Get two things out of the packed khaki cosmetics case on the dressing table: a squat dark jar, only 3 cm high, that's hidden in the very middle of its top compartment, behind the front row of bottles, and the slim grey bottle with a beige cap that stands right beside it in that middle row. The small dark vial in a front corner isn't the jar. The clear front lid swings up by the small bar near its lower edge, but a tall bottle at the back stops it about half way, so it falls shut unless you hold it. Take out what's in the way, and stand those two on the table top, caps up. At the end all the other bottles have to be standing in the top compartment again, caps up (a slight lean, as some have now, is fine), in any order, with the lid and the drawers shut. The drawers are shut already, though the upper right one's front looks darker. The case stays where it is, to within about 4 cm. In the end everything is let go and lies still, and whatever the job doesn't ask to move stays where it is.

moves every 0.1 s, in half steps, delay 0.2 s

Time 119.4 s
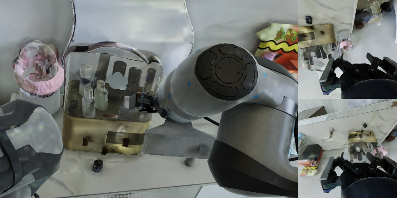C542 R528612368496580560400500494088e635548272 L452624353476538590403481483088e448525213

hold
hold
hold
hold
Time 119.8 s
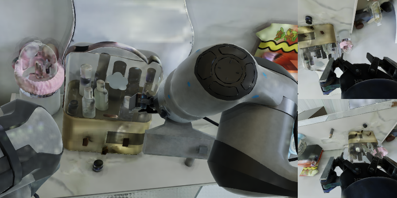C542 R528613368496580559400500494088e635548272 L452624353476538590403481483088e448525213

hold
hold
hold
hold
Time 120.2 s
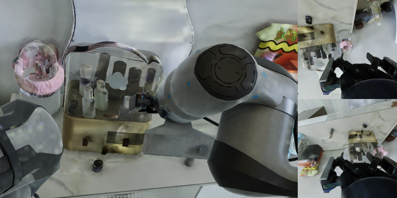C542 R528613368496580559400500494088e635548272 L452624353476538590403481483088e448525213

hold
hold
hold
hold
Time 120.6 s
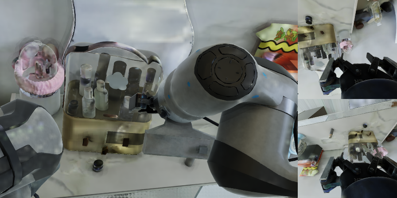C542 R528613368496580559400500494088e635548272 L452624353476538590403481483088e448525213

hold
hold
hold
hold
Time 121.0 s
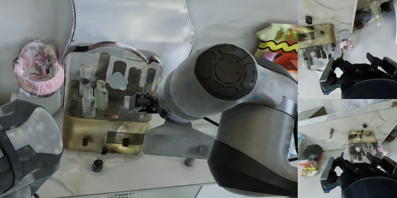C542 R528613368496580559400500494088e635548272 L452624353476538590403481483088e448525213

done
